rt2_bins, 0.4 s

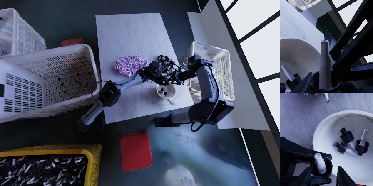R 302 -309 165, 10 40 -91, -42 -82 -40, 32. L 294 -287 137, -30 -91 -28, -55 -7 83, 29. Camera 31 -11 745, 29 -10 -95, -3 -100 9

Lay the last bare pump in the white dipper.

0 129 131 121 128 128 128 173 128 128 128 128 128 128 255
